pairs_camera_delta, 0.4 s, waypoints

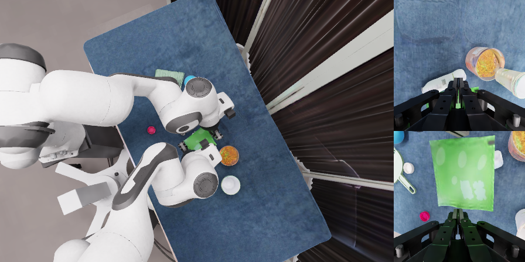R -37 78 1028, -18 -19 96, 52 81 26, 1. L 62 7 1033, 18 38 91, 52 75 -41, 1. Camera 1165, 0 -10 -99

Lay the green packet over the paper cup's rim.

R: position x=+0 y=+57 z=-10 rotation rx=+0.6 ry=-0.3 rz=-2.4 grip=-1 | L: position x=-8 y=+59 z=-7 rotation rx=-0.1 ry=-0.4 rz=-2.7 grip=-1
